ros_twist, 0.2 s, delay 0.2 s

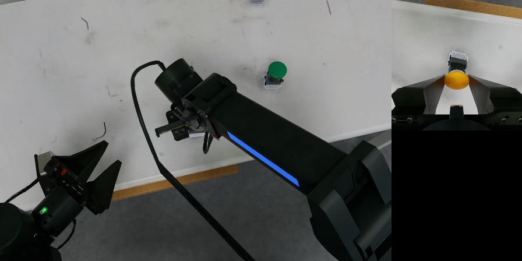R 423 -7 72, 24 2 -97, -17 99 -2, 41. L 341 157 202, 65 -75 -9, -24 -9 -97, 70. Camera 172 40 817, 30 -5 -95, -18 -98 0

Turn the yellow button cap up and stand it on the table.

right_twist: {linear: {x: -0.002, y: 0.002, z: -0.013}, angular: {x: 0.00, y: 0.00, z: 0.00}}
right_gripper: {position: 0.000}
left_twist: {linear: {x: 0.000, y: 0.000, z: 0.000}, angular: {x: 0.00, y: 0.00, z: 0.00}}
left_gripper: {position: 0.072}
